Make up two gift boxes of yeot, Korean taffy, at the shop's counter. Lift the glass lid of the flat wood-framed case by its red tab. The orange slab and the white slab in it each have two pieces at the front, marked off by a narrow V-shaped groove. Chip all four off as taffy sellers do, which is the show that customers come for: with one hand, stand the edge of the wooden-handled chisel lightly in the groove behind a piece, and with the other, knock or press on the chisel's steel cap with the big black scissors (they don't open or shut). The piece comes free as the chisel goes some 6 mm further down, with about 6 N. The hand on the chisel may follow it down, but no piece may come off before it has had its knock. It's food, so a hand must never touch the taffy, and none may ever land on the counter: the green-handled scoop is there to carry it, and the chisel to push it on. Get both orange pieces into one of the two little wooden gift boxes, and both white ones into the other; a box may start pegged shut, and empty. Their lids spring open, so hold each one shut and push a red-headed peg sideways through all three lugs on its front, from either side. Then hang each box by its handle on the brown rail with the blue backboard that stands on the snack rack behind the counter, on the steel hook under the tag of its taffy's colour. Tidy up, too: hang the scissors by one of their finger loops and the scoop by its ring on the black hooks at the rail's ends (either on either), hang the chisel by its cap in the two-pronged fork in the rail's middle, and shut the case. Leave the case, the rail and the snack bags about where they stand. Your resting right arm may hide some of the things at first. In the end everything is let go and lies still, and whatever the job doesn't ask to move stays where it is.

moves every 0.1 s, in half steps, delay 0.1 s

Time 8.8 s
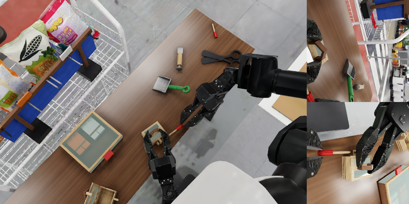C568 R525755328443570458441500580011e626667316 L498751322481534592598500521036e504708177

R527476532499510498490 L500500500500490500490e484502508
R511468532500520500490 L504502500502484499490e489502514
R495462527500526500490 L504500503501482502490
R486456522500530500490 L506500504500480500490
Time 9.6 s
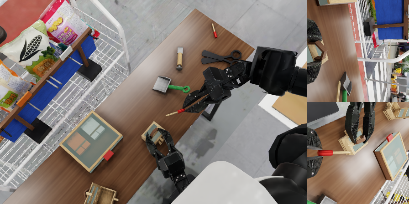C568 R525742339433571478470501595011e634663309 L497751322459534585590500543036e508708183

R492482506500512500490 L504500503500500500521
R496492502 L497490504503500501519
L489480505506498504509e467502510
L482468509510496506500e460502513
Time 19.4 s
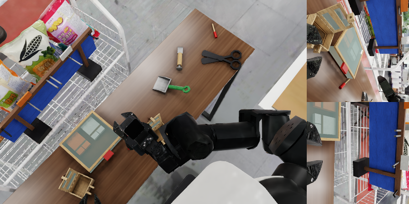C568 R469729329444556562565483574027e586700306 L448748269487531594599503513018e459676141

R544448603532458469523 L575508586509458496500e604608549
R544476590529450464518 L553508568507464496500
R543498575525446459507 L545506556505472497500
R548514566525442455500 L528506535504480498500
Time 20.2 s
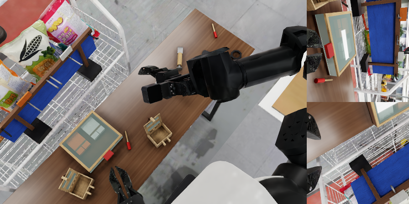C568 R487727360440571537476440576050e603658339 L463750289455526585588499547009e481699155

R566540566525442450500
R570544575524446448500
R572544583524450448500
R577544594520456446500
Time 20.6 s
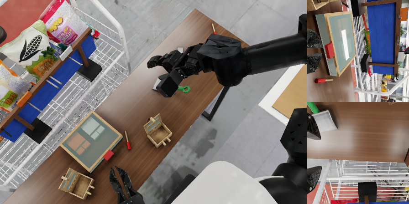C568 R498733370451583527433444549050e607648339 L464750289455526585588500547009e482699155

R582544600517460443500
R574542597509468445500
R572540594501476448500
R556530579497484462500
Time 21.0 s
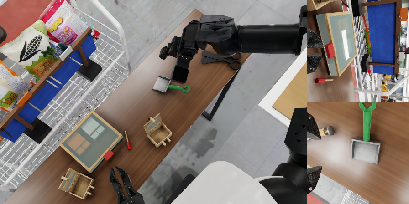C568 R515744390483595525404479516050e600650342 L464750289455526585588499547009e482699154

R548524566496490469500
R532516542497494479500e453522505
R518510527497498488500e468518502
R509504514
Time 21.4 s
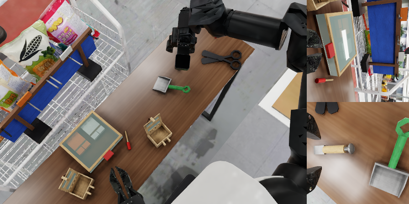C568 R524748401500598522400499508050e590654344 L464750289455526585588499547009e482699154

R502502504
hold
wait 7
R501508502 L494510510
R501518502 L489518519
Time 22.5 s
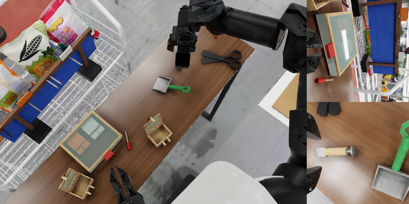C568 R524749402502598521400500508050e588656344 L464751289455526585588500547009e482700155

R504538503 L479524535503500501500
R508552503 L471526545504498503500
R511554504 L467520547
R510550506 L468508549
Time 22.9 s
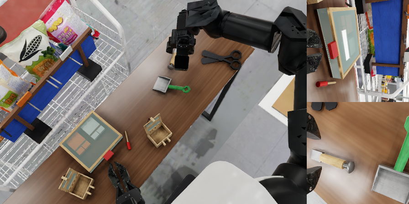C568 R524755403501598522400499508050e585658344 L461757295454526585588500547009e483703161

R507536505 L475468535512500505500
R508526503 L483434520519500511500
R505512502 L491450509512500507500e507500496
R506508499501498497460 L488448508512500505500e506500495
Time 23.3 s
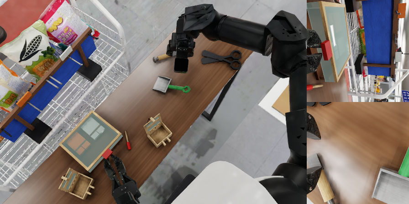C568 R524761404501598521400499509050e582660343 L458751300454518587588500547009e483704166

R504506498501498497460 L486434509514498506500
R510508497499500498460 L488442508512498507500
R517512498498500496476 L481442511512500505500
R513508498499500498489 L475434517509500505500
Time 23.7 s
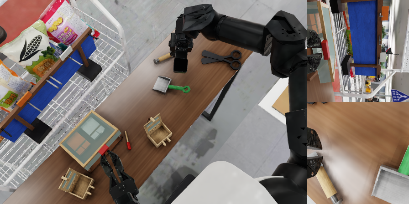C568 R524761404501598522400499508006e582660343 L456742302453510587588500548009e483704165

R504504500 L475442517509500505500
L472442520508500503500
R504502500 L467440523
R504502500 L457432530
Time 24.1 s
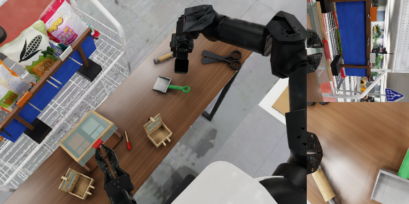C568 R524762404501598521400499508000e582661343 L452732305453507588588500547009e481703165

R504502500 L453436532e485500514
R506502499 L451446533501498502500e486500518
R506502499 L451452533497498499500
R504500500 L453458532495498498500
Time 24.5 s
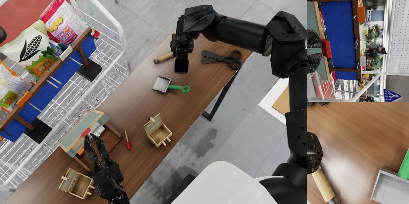C568 R525762404501598522400499508000e582661343 L445722311453507588588500547009e477703168

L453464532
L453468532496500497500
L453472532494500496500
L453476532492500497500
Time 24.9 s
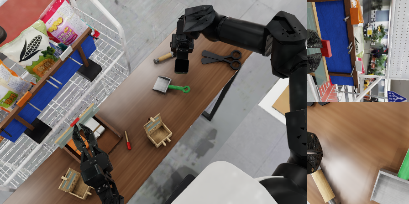C568 R525762404501598522400500508000e582661343 L437716317453512588588499547008e472702173

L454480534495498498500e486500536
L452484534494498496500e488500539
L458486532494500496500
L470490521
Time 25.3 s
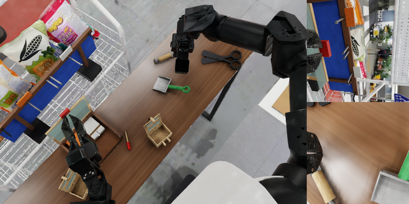C568 R525762404501598522400500508000e582661343 L429714324453518587588500548008e469702180

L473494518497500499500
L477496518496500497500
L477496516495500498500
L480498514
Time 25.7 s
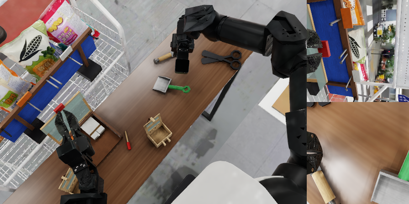C568 R525762404501598522400500508000e582661343 L425714327454521586588500547008e466701184

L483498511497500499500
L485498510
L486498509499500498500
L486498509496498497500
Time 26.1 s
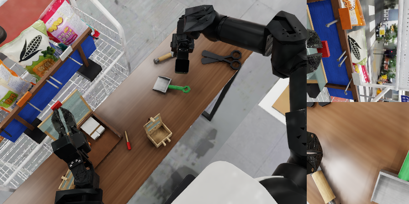C568 R525762404501598522400500508000e582661343 L422714329454523586588500547008e464700187

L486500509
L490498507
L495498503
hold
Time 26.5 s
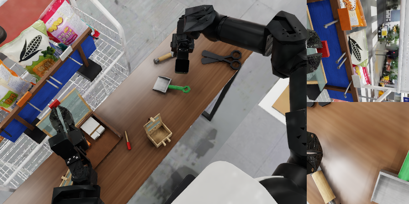C568 R525762404501598522400500508000e582661343 L421714330454525585588500548008e464700189

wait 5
R500490500 L505494491
R500478500 L510490480
R492462502500510500540 L525482455
R484450503499518503540 L536480436500502500500
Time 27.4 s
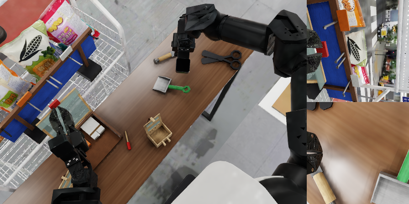C568 R526760404503598521400501509003e583660344 L422712328454525585588500548008e463700185

R471462501496534506540 L551482431493516499536
R471478501495548507525 L558492432488526499536
R464488495495554507513 L560490440486538503529
R467490496495554504506 L567504445481548503512
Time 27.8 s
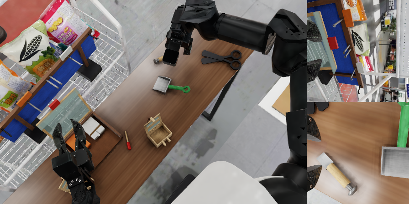C568 R522753404506598517407499537046e582660344 L433709315466530589594501535037e460696171

R465488497495554504500 L563502447483552502500e455444440
R465490497495554504500 L560496449486552503500e459444453
R469488500497550504500 L560498449487552502500
R470488499496548502500 L561502448488552503500
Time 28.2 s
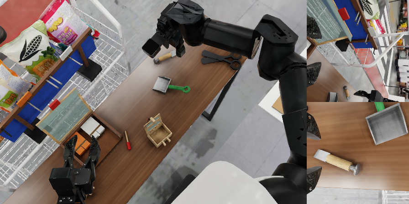C568 R517752403509599511428499569050e574663343 L448710305502540591600503497043e451685160

R476490501498540501500 L562502450490552503500
R479492502498532501500 L565502451492554502500
R487494502498520501500 L556502455494550501500
R490494503501512502500 L552504457496546500500
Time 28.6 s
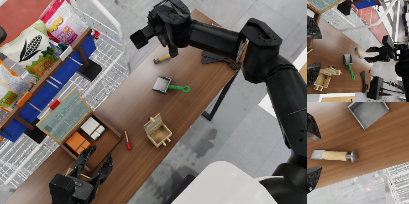C568 R513750403512599506448501585050e565665342 L462710295536546581591502458043e444675156

R495496503501506502500 L543504466498538501500
R493498499 L534506474500530500500
R496498500 L523504484500520500500e502508508
R496498500 L515502490500512500500
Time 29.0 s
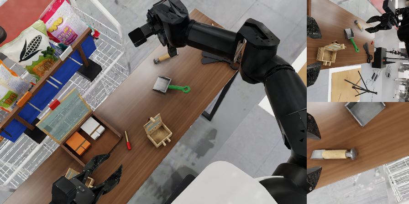C568 R513750403512599506451500587050e564665341 L471711288556547568577501436043e442673157

R496498500 L507500496
R496498500
R496498500
hold
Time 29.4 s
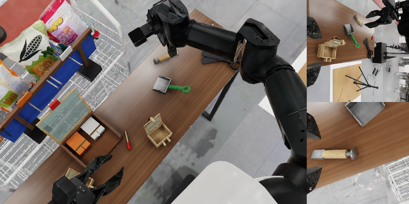C568 R512750403511599506451500587050e564665341 L472711287558547566575501434043e442674158

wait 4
R501514502
R502526504
R504534503
R507536501
R507532501
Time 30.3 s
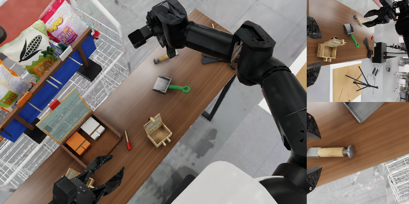C568 R512754404511599507451499587050e562666341 L472711287558547566575501434043e442674158

R507526501
R505520502
R504516500
R504514500
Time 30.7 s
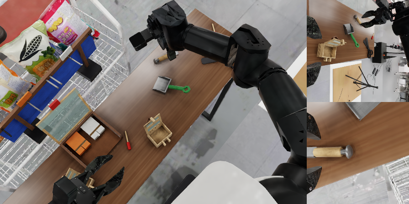C568 R512758404511599506451500587050e559667339 L472711287558547566575501434043e442674158

R504516500
R504518500
R504516500
R504510500499500498460
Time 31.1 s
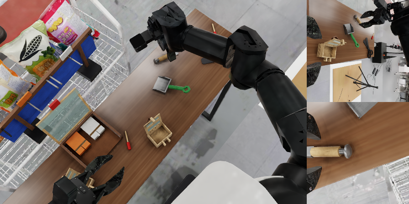C568 R512761404511599506451500587050e558668339 L472711287558547566575501434043e442674158

R504504498500500500460
R502502499500500500460
R504502500500500500477
R505502502500500500482
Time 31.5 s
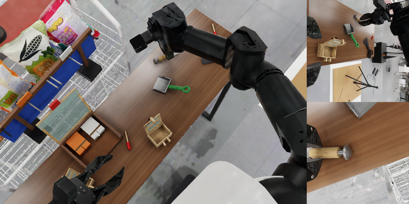C568 R512761404511599506451500587019e557668339 L472711287558547566575501434043e442674158

R504502500500500500482
R504502500499502498482
R504502500
R504502500
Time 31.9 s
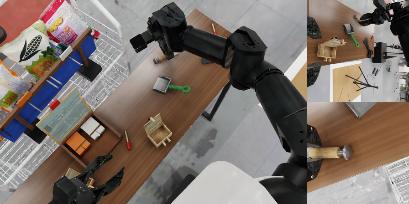C568 R512761404511599506452500588019e557668339 L472711287558547566575501434043e442674158

R504502500
R504502500
R504504500
R504504500
R504502500
